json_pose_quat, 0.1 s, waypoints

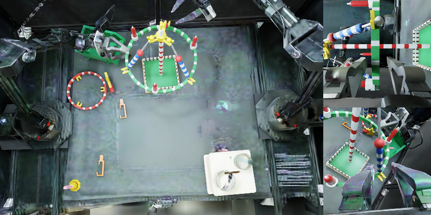R 311 -60 293, -28 75 -59, 74 57 37, 29. L 232 124 178, -25 -97 3, 0 -3 -100, 36. Camera -165 19 1052, 21 -1 -98, -4 -100 0
{"right": {"position": [0.311, -0.060, 0.293], "rotation": [0.301, -0.321, -0.832, -0.337], "gripper": 0.029}, "left": {"position": [0.232, 0.124, 0.178], "rotation": [0.086, -0.090, -0.692, 0.711], "gripper": 0.036}}

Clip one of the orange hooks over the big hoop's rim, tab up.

{"right": {"position": [0.311, -0.059, 0.293], "rotation": [0.299, -0.324, -0.831, -0.338], "gripper": 0.030}, "left": {"position": [0.241, 0.170, 0.177], "rotation": [0.084, -0.087, -0.696, 0.708], "gripper": 0.038}}
